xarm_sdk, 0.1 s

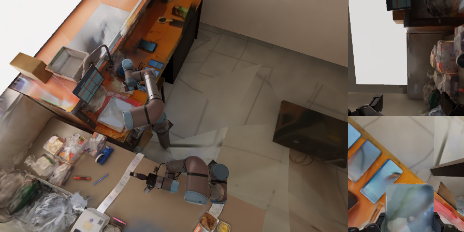R -76 -673 208, 1 0 -100, 51 86 1, 71. L 432 -131 347, 47 -88 9, 4 -8 -100, 88. Camera 296 129 1608, -26 -24 -93, -68 73 0
right.set_servo_cartesian([-75.6, -673.0, 208.0, 179.6, 0.1, 149.3])
right.set_gripper_position(693)
left.set_servo_cartesian([432.4, -131.0, 347.4, -84.8, -0.1, -151.9])
left.set_gripper_position(850)

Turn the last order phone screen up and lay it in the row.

right.set_servo_cartesian([-187.8, -709.7, 191.8, 179.9, -0.3, 138.2])
right.set_gripper_position(510)
left.set_servo_cartesian([432.3, -130.8, 347.4, -84.9, -0.1, -151.9])
